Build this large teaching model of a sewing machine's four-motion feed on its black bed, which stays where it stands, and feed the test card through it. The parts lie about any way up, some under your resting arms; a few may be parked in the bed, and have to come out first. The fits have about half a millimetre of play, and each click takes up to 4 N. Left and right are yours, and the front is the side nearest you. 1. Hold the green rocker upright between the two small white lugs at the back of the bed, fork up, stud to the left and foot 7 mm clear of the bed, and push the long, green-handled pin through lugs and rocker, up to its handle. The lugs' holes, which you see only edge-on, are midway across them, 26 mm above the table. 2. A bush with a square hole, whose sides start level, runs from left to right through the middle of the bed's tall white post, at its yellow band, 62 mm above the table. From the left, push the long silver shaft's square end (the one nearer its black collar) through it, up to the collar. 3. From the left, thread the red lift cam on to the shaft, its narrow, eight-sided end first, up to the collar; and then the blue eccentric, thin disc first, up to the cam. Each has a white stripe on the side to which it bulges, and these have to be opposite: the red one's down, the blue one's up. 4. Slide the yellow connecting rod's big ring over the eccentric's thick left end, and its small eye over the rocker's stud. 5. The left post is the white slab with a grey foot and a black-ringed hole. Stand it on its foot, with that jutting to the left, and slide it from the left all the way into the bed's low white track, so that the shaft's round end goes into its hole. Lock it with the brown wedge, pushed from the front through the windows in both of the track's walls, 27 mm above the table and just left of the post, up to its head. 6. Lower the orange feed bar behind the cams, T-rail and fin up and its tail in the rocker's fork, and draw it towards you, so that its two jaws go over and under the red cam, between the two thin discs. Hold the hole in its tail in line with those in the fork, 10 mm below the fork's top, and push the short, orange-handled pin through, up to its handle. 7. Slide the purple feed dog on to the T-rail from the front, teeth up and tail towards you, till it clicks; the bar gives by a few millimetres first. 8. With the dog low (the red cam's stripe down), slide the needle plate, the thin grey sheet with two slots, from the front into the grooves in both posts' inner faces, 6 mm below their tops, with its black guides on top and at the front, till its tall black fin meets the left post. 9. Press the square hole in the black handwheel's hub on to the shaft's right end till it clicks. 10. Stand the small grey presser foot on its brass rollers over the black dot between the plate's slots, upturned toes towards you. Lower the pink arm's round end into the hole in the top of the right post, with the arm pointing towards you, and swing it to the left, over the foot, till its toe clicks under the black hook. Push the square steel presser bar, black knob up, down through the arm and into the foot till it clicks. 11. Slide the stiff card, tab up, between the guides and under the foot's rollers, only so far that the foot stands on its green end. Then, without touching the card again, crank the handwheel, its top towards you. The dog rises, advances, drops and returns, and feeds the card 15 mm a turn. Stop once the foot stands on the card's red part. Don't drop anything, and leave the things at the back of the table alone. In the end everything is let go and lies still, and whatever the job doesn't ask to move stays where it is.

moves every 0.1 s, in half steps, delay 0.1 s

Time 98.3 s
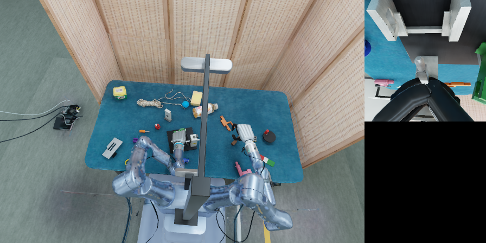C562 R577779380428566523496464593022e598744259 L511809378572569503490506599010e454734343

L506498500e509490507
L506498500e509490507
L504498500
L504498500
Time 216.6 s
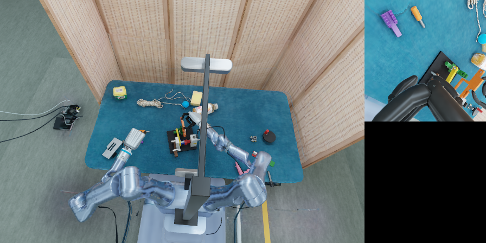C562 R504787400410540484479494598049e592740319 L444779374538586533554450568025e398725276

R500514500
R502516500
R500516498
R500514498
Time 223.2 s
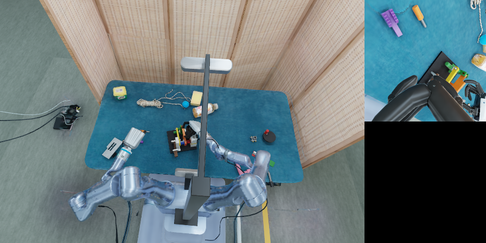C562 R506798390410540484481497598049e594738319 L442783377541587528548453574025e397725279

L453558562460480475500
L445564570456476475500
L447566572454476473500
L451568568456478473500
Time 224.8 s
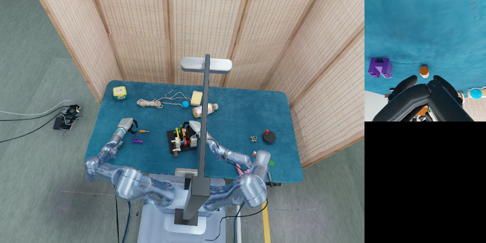C562 R506798390410540484481497598049e594738319 L426816403570571496509497600025e402729315

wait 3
L506504500
L510508499
L510508499
L506508502
L506510502
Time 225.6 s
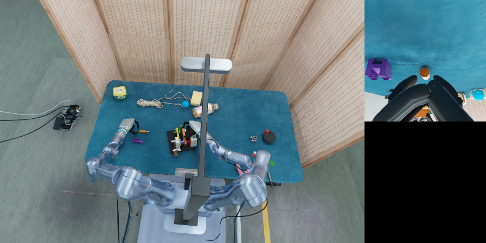C562 R506798390410540484481497598049e594738319 L428817403570571495509498600025e403730315

L508508501
L510508501
L508508501
L506506502
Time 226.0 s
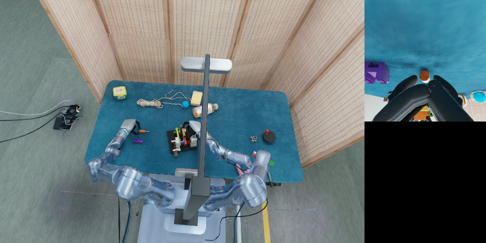C562 R506798390410540484481497598049e594738319 L430819403570571495509498600026e405732315

L506506502
L508508501
L508508501
L506504502
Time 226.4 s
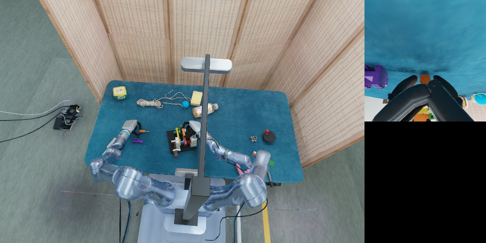C562 R506798390410540484481497598049e594738319 L432822403570571495510498600026e406734315

L506504502
L504504502
hold
L498500502502500500472
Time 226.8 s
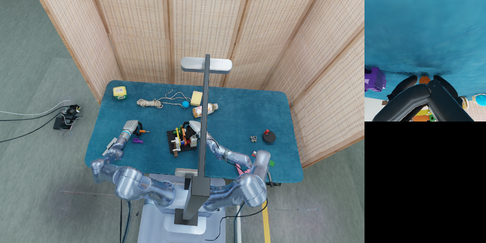C562 R506798390410540484481497598049e594738319 L433822403570571495510498600026e407735315

L500498502502500500472
L500500500500500500489
L500500500500500500489
L498500500500500500488
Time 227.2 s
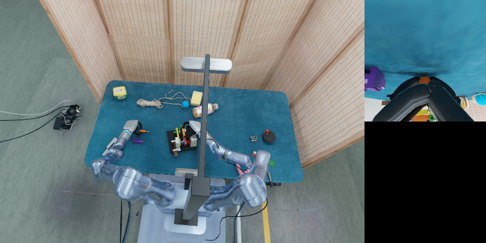C562 R506798390410540484481497598049e594738319 L433822403570571495510497599015e407735315

hold
hold
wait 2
L502474500
L506448500
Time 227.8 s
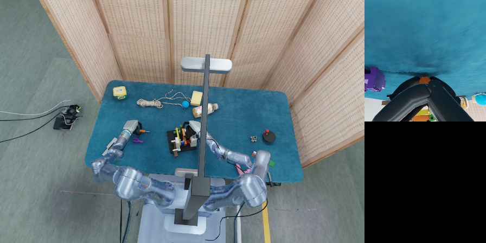C562 R506798390410540484481497598049e594738319 L433822403570572495510497599015e407735314

L540440501500490496490
L540464499500490496490
L576460492499488486490e615620399
L592464493500484496490
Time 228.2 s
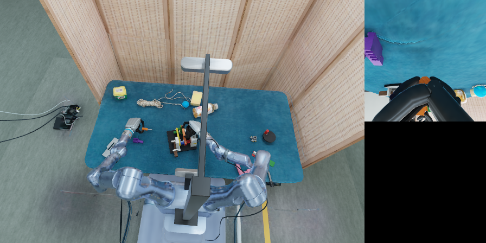C562 R506798390410540484481497598049e594738319 L439813403569573497507497600015e408740303

L623464489499476492490e648594439
L611478486498474502490e571534481
L618476491501474510490e525510514
L630462500507474512490e519506539
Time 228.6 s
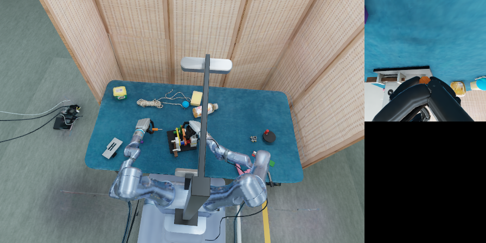C562 R506798390410540484481497598049e594738319 L458811399573568499499502600015e427754294

L629446512515472511490e517502565
L610438522523474508490e518500573
L590442519523480506490e522496573
L551470506511494509490
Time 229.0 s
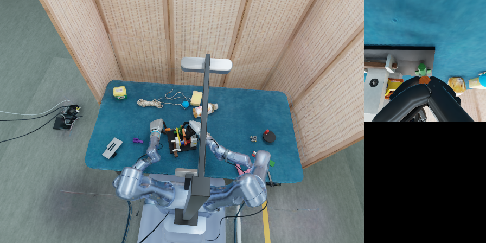C562 R506798390410540484481497598049e594738319 L477807399571570512484500599015e430755302

R498500496 L538490497
L514496499
L504498500e497496512
Le495496510
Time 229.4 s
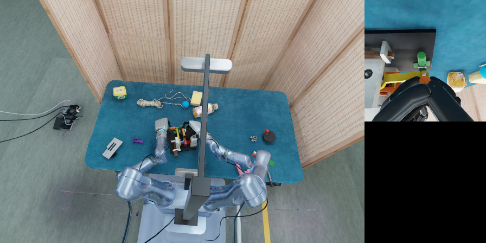C562 R506798390410540484481497598049e594738319 L484804399569571514483497598015e432754308

hold
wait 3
R500500502
R498500504498500500490
R498500504
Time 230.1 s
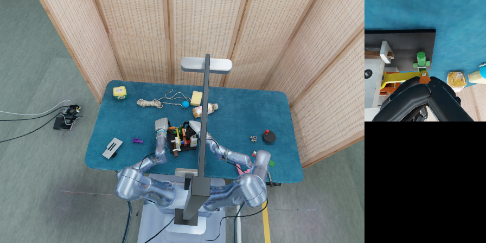C562 R506798390410540483481497598049e594738320 L484804399569571514483497598015e432754309

R500500506
R500500506498500498490
R498498506
R498498506
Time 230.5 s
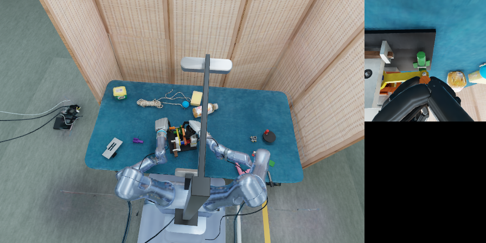C562 R506798391410540483481499598049e593737321 L484804399569571514482497598015e432754309

R500498506
R500498506
R500498504
R500498504
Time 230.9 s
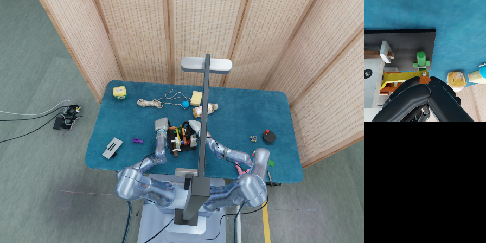C562 R506798391410541483481499598049e593736322 L484804399569571514482497598015e432754309

R500498504
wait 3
L502500500500496500490
L504500500500492500490
L506498502e502492526
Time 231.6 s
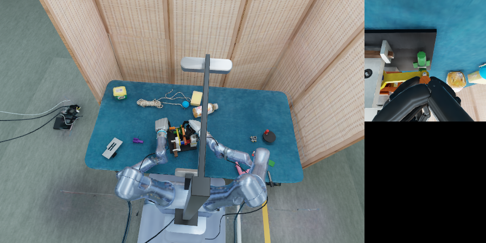C562 R506798392410541483481499598049e593736322 L484804399569571515481498598015e432754309

L504500502e492488531
L500502502
L502502500
L504502500e494486529
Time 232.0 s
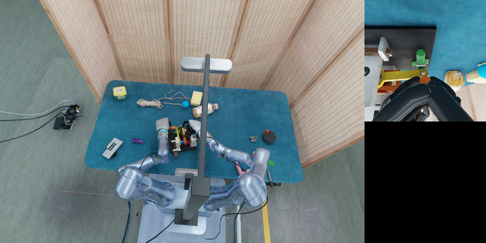C562 R506798392410541483481499598049e593736322 L485804400568571517479497598015e432752314

L506502500e493482537
L506502500
L508502499
L510502499e498484528
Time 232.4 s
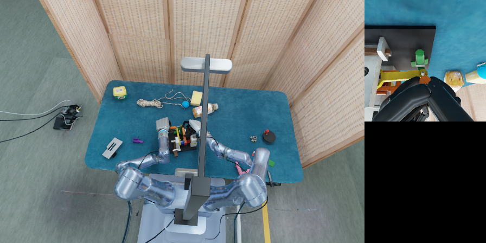C562 R506798392410541483481499598049e593736322 L485804400568571517479497598015e431750318

L512500497e497480536
L514500499
L516500499
L518500497
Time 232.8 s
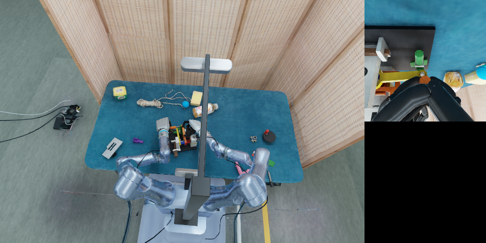C562 R506798392410541483481499598049e593736322 L485804400567572518478497597015e431748323

L500500500500500500490
hold
hold
hold
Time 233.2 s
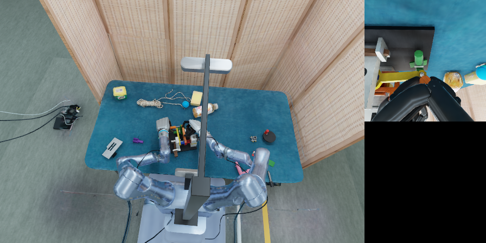C562 R506798392410541483481499598049e593736322 L485804400567572518478497597015e431748323

hold
L502500496
L501498492500500496490
L502498494
Le493490513
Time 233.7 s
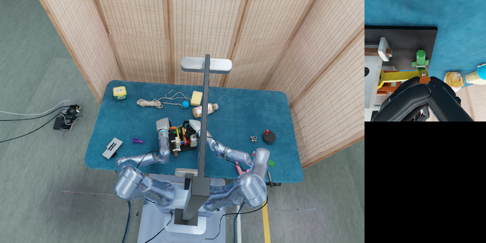C562 R506798392410541483481499598049e593736322 L485804399568571517478498597015e430747322

Le495490514
hold
hold
L502500502
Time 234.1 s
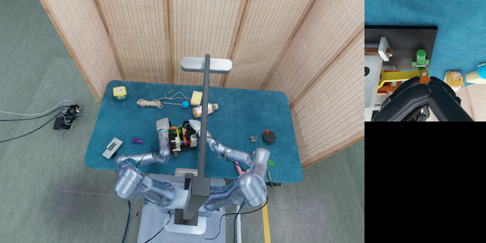C562 R506798392410541483481499598049e593736322 L485804399568571518478497597015e430746324

hold
L504500502
L508500501e500484526
L508500501e502480532
L510498501
L512500499
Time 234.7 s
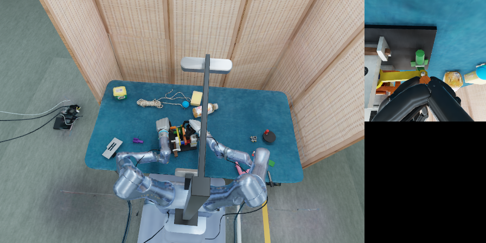C562 R506798392410541483481499598049e593736322 L485804400568571518477497597015e430744328

L514500499
L516498499e504486520
L518498499e506484524
L500500500500500500490
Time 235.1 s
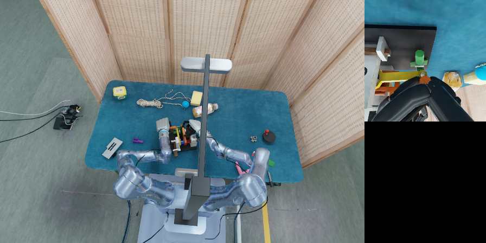C562 R506798392410541483481499598049e593736322 L485804400567571519476497597015e431743329

hold
hold
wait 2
L500498498500504500490
L498496496502508500490
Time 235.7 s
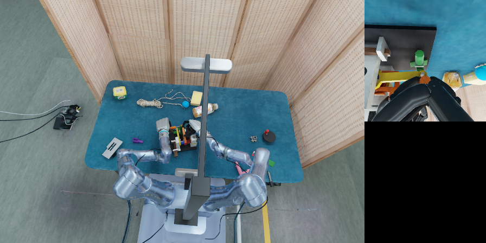C562 R506798392410541483481499598049e593736322 L485804400568571519476497597015e431742330

L498498498
hold
hold
hold
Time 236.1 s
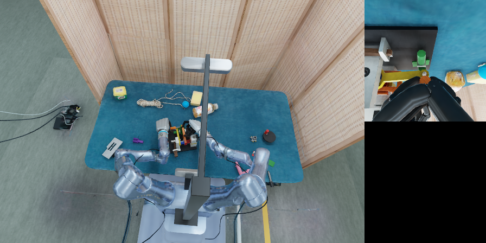C562 R506798392410541483481499598049e593736322 L485804399568571517479497598015e429741330

L500498502
hold
L502498502
L504498502
L506500502e509490517
L508500501e509488519
L510500501
L512500499
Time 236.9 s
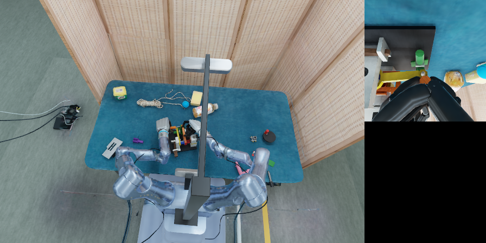C562 R506798392410541483481499598049e593736322 L485804400567572518478496598015e430740332

L514500497
L516500497
L516500499e511490515
L500500500500500500490
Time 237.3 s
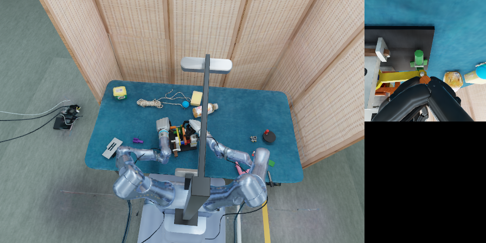C562 R506798392410541483481499598049e593736322 L485804400567572519478496597015e431740333

hold
hold
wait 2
R500500500498500500490
R500500500
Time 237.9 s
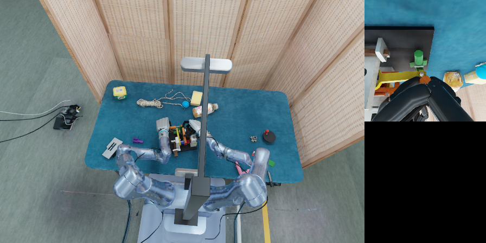C562 R506798392410541483481499598049e593736322 L485804400567572518478495597015e431739335

R498498500
R498498500
R500498500
R500498500
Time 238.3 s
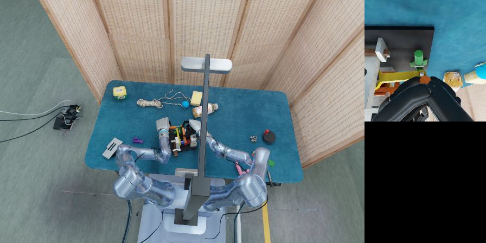C562 R506798392410541483481500598049e593736322 L485804400567572519478495597015e431739334

R500500500
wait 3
L502500496498498496490
L499500492498498494490
L500500494
hold
hold
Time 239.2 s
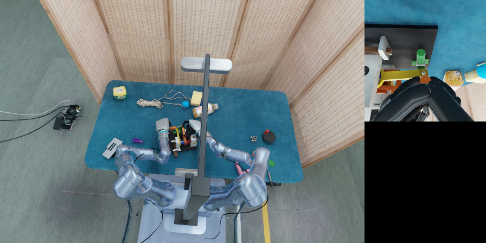C562 R506798392410541483481500598049e593736322 L485804399569570519477497597015e430739334

hold
L502500500
hold
L504500500
L506500500
L508500501
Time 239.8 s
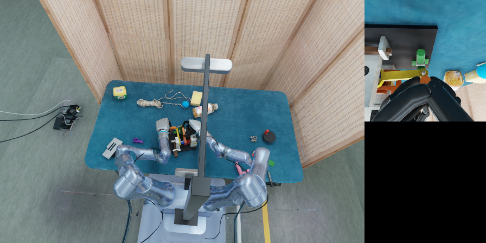C562 R506798392410541483481500598049e593736322 L485804399568571519477497597015e431739334

L510502501e507490514
L512500499e507490516
L514500499
L516500499
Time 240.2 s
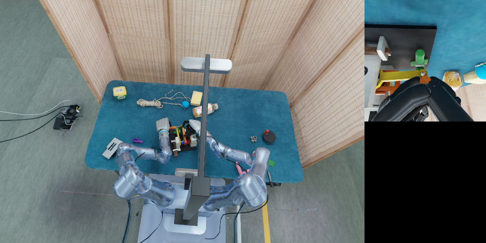C562 R506798392410541483481500598049e593736322 L485804400568571519476497597015e432738336

L500500500500500500490
hold
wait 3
L500500500500502498490
L496502500498504496490
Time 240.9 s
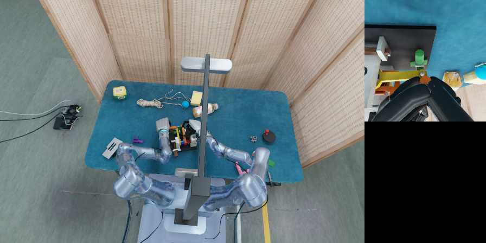C562 R506798392410541483481500598049e593736322 L485804400568571519476497597015e432738336

hold
hold
hold
hold
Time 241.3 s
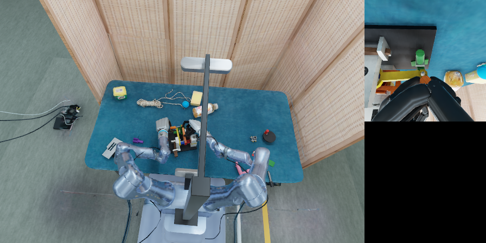C562 R506798392410541483481500598049e593736322 L485804400569570517478498598015e430737336

L498500500
L500500502
L502500502
L504500502
L506500502
L506500502
L508500501
